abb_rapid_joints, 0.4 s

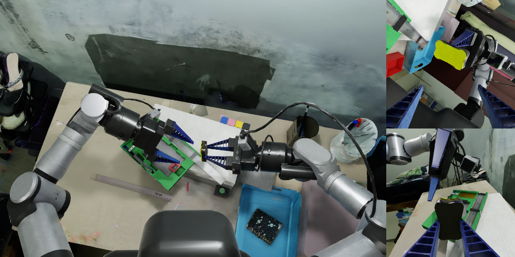R joints -47 -75 62 -96 4 -47 -13, 377 -86 251, 16 98 -14, 96 -19 -21, 33. L joints -63 44 -41 -68 134 82 53, 367 -16 290, -30 -89 -34, 38 -44 81, 91. Camera 76 -23 1221, 36 -2 -93, -2 -100 2
T_ROB_R: MoveAbsJ [-47.0,-75.5,62.0,-96.3,3.9,-46.7,-13.0], vmax, fine, tool0;
T_ROB_R: g_MoveTo 33.1;
T_ROB_L: MoveAbsJ [-62.5,43.8,-40.7,-68.4,133.5,81.6,53.2], vmax, fine, tool0;
T_ROB_L: g_MoveTo 91.3;

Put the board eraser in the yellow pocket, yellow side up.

T_ROB_R: MoveAbsJ [-34.3,-68.8,56.1,-95.4,-7.7,-50.7,-21.5], vmax, fine, tool0;
T_ROB_R: g_MoveTo 0.0;
T_ROB_L: MoveAbsJ [-62.5,43.9,-40.7,-68.4,133.5,81.6,53.2], vmax, fine, tool0;
T_ROB_L: g_MoveTo 91.7;
